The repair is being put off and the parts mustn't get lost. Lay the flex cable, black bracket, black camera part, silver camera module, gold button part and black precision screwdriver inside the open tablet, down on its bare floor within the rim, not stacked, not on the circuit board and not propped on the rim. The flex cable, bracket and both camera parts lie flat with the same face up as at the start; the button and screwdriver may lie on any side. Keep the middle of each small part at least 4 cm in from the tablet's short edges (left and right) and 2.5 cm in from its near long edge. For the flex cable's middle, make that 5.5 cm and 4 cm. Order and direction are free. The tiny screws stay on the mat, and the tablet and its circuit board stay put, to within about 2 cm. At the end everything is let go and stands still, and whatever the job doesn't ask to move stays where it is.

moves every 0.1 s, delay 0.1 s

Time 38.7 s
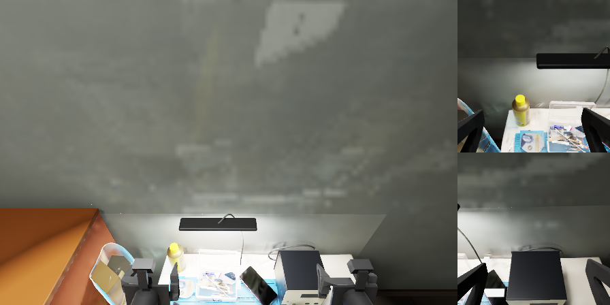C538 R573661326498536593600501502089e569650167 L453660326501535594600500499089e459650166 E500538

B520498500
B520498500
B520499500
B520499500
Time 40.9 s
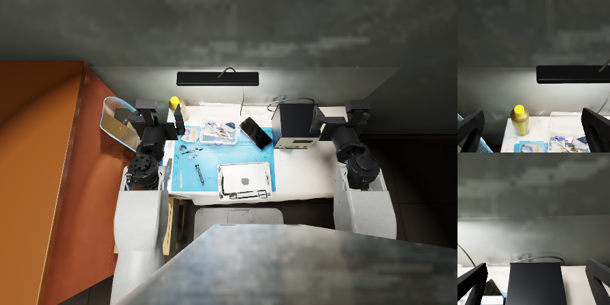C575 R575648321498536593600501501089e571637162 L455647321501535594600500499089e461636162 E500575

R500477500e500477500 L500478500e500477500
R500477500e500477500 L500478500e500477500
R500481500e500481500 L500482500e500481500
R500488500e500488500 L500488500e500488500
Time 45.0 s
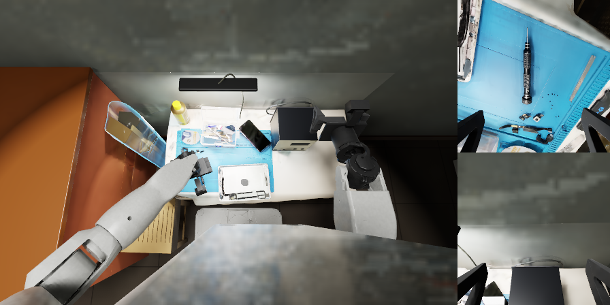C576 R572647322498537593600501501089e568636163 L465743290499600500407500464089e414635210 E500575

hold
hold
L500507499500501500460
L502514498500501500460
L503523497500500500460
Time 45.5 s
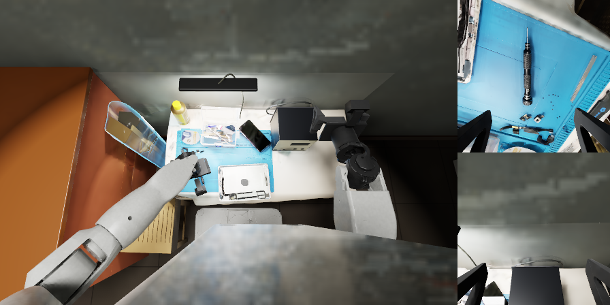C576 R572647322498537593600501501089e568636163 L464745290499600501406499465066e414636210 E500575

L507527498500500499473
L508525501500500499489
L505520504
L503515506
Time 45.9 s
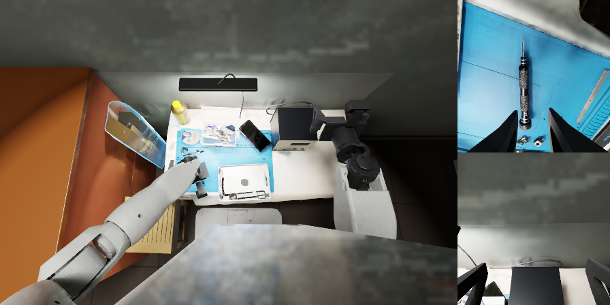C576 R572647322498537593600501501089e568636163 L465755288500600500406500466028e419637213 E500575

L501513506
L503511504
L503509503
L504506503
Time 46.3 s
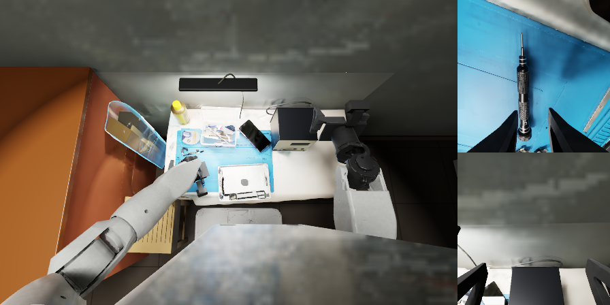C576 R572647322498537593600501501089e568636163 L464760290499600500406500466028e422639216 E500575

L503503503
L503502502
L503501501
L503500501
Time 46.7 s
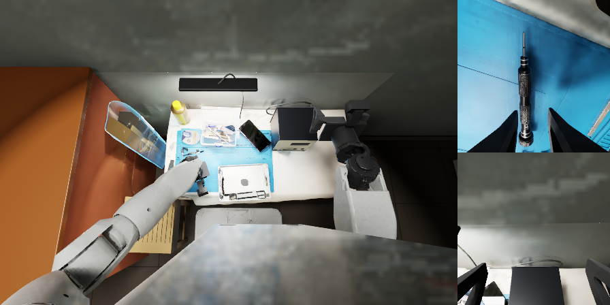C576 R572647322498537593600501501089e568636163 L465762291500600500406500466028e423639217 E500575

L503499501
L503499501
L502499500
hold
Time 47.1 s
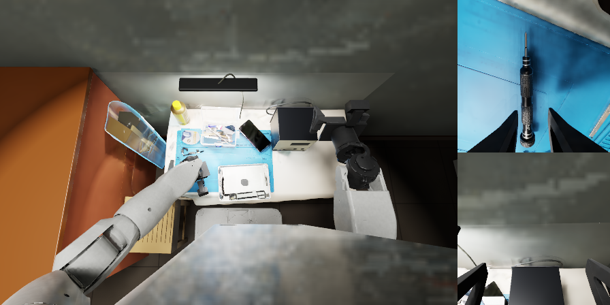C576 R572647322498537593600501501089e568636163 L465762291500600500406500466028e424639217 E500575

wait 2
L501503501
L501508502
L501507503
L502504504
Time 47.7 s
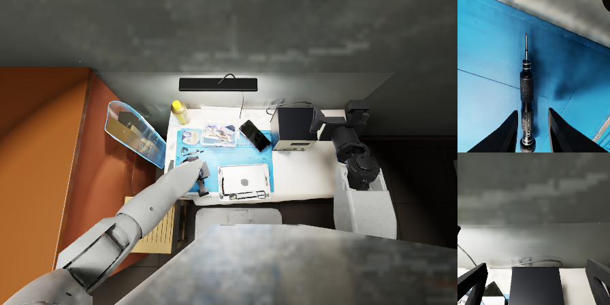C576 R572647322498537593600501501089e568636163 L465764291500600500406500466028e425639218 E500575

L501502504
L500502503
L500502501
L500502500
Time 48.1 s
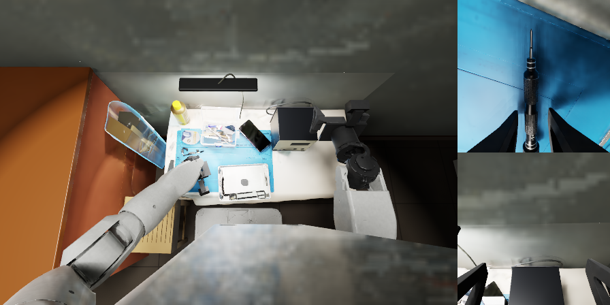C576 R572647322498537593600501501089e568636163 L466766292500600500406500466028e427640219 E500575

L500502500
L500502501
L500502501
L500501501
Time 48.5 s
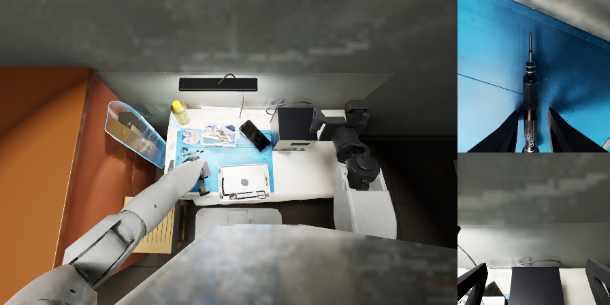C576 R572647322498537593600501501089e568636163 L466767291500600500406500466028e427640220 E500575

L500502502
L500503501
L500503501500500500495
L500503501501500500495
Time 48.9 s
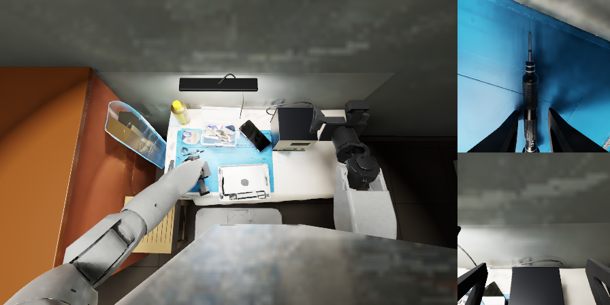C576 R572647322498537593600501501089e568636163 L466767292500600499406499466027e428640220 E500575

L499503501501500500492
L497503500501499500492
L496503500501499501492
L494503499500499501494
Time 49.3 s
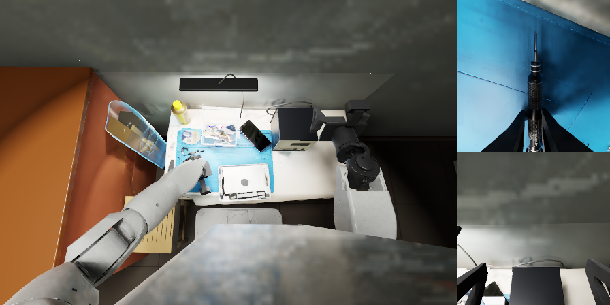C576 R572647322498537593600501501089e568636163 L467767292501600500406501467014e428640221 E500575

L493503498500499501495
L493503498500499501495
L493503498500499502495
L492503499500499502506
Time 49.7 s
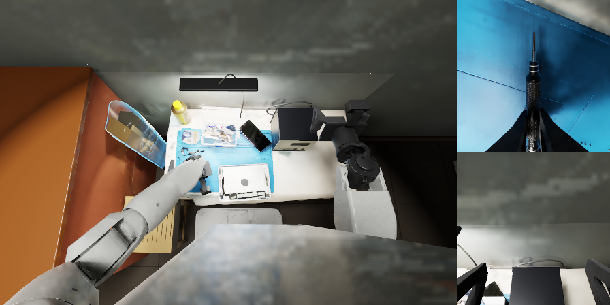C576 R572647322498537593600501501089e568636163 L468767292501600500406501467012e428640221 E500575

L492503498
L493503498
L493503498
L492503499
L492503499
L492503498
L493503498
L492503498
L492503498
L493503498
L493503499
L493503499
L492503498
L493492498
L493481498
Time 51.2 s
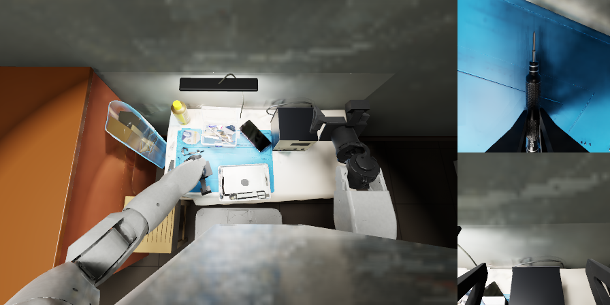C576 R572647322498537593600501501089e568636163 L468767292500600500406500467012e428640220 E500575

L505473499500488500500
L514473500500478499500
L527484497500474499500
L543494495500475498500
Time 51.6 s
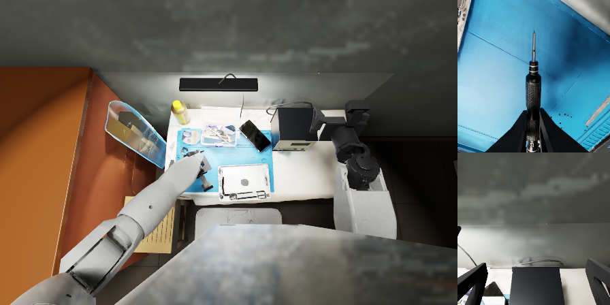C576 R572647322498537593600501501089e568636163 L467758295497600501415498448012e428641216 E500575

L549499494499474498500
L547499496499474498500
L542499499499474499500
L539500499499474499500
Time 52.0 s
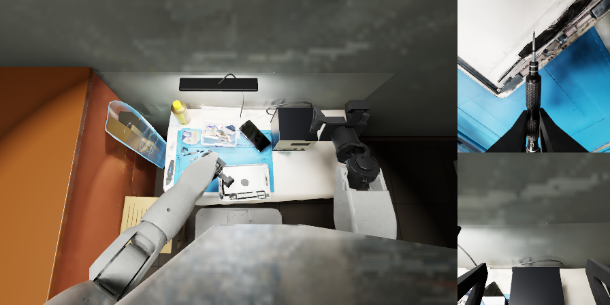C576 R572647322498537593600501501089e568636163 L484757295499600501439500421012e443644212 E500575

L539501498499473499500
L543500497499474498500
L544500497499474498500
L543501498499474499500
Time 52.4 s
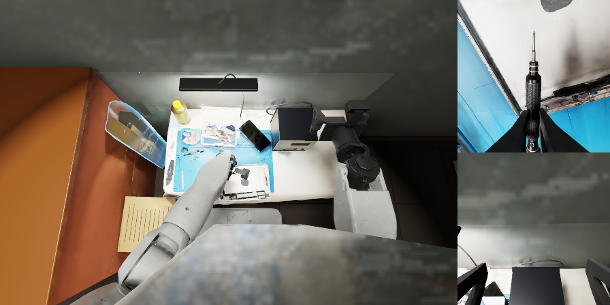C576 R572647322498537593600501501089e568636163 L497757296498600501472501404012e458646211 E500575

L534507498499477499500
L528512498499480498500
L514514497499489499500
L505513499499496500500e502499513
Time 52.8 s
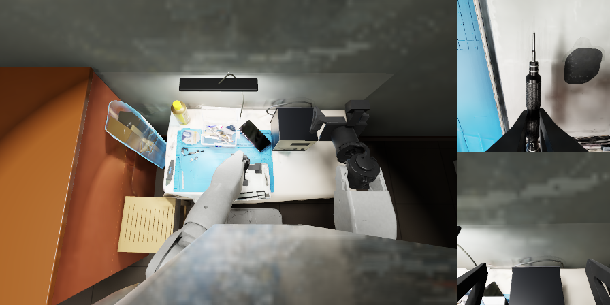C576 R572647322498537593600501501089e568636163 L509761294500600500501500400012e472645212 E500575

L499509502e493500513
L494507505
L491505505
L495504502
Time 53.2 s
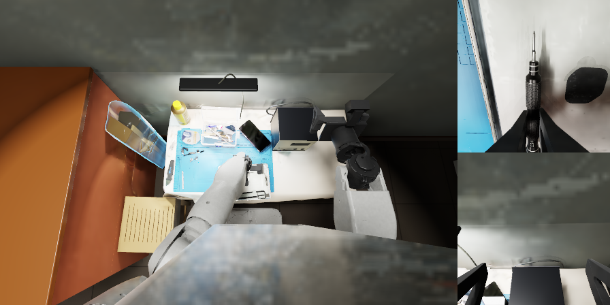C576 R572647322498537593600501501089e568636163 L511765294500600500503500400012e473645216 E500575

L497503500500500500514
L497503500500500500510e493500504
L497502499500500500506e492500503
L496501499
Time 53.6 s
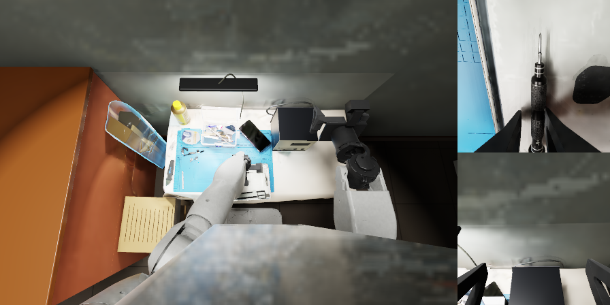C576 R572647322498537593600501501089e568636163 L511765295500600501504501400022e473644217 E500575

L494501499
L495501499
L495501499
L496500500
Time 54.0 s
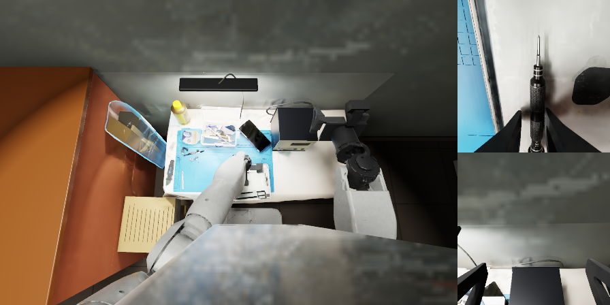C576 R572647322498537593600501501089e568636163 L511765295500600500504501400022e472645218 E500575

L496500499
L497500500
L498500500
hold
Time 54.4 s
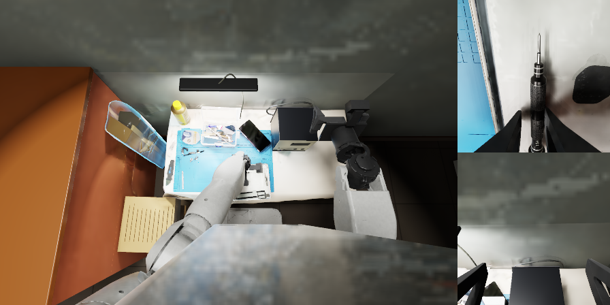C576 R572647322498537593600501501089e568636163 L510765295500600500503500400022e471645218 E500575

hold
L499489500500498500500
L499478500500496500500
L491467502500487499509
L486463504500480499509
